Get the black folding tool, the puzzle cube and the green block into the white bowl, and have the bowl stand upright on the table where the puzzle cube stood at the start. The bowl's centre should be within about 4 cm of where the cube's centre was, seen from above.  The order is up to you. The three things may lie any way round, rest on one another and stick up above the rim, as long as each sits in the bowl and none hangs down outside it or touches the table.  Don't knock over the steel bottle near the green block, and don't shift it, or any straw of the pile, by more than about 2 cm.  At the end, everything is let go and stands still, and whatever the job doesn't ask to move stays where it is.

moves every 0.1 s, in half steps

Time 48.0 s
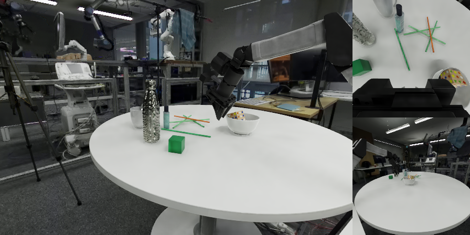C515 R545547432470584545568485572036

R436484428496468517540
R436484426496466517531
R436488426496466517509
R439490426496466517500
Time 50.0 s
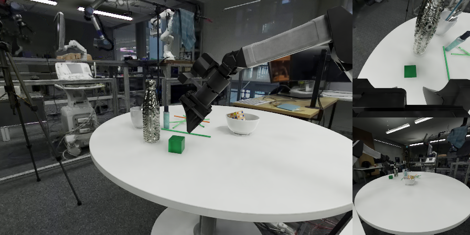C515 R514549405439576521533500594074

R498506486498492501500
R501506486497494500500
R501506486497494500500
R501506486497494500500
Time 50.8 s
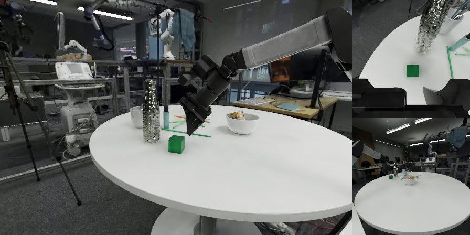C515 R514551403439577518530501595074

R501494502
R501492502
R501492502
R500492503
R500492503
R500492503
R500492503
R498492501
R498492501
R500492503
R498492501
R498492501
R498492501
R498494501
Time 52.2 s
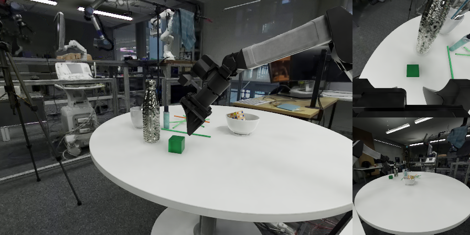C515 R514551403439577518530501595074

R498496501
R498498501
hold
R491498505
R484500509
R467502517501500504500
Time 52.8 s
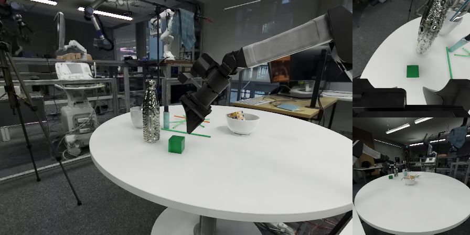C515 R513548403437576519530501595074

R453512522
R446534526499500498500
R444560521495498494500
R449578517493498492500
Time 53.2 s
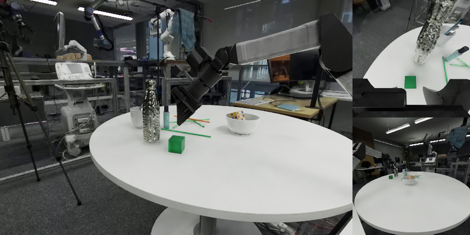C515 R505544408434572521530499596074

R453580516495498494500
R465584512495500494500
R475586505495500494500
R484578500493500492500
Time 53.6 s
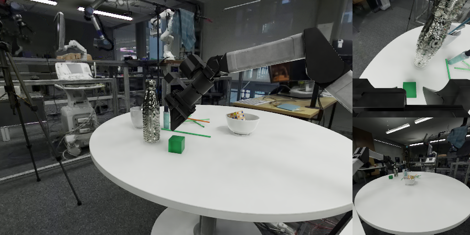C515 R500550410433572521529499596074

R490576498493500492500
R493574498495500494500
R496576498495500494500
R502582493492500491500
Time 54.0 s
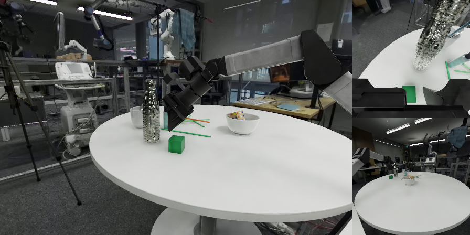C515 R498550412431569522529498596074

R509594489488500486500
R509596489488500486500
R509598489490500488500
R511604488488500486500
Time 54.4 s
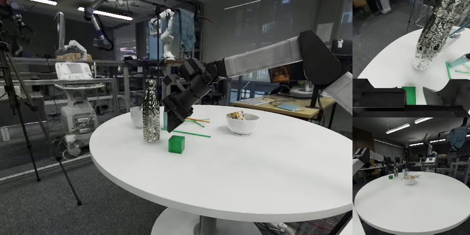C515 R498552412431569522529498596074

R514602485487500485500
R511590488488500486500
R509586489488500486500
R511586488488500486500
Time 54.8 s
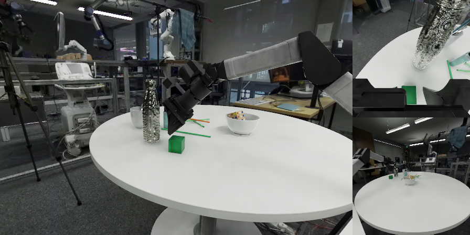C515 R498554412431569522529498596074

R509584489490500488500
R509582489490500488500
R511576488490500488500
R508554491492500491500
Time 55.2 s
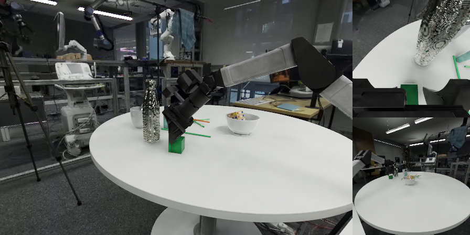C515 R499563411435573520529500596074

R502522493
R497496497
R497488500
R497490500
R497490500
R497490500
R497490500
R498490501
R498490501
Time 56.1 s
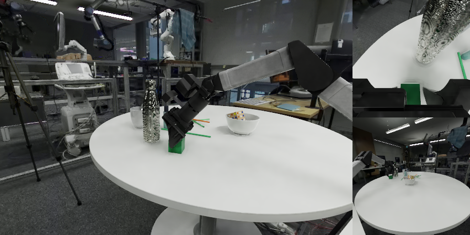C515 R499565410436574518529501596074

R500490503
R500490503
R498490501
R500492503
R500490503
R498492501
R498492501
R498492501
R500492503
R498492501501500502460
R498492501501500502460
R498492501501500502460
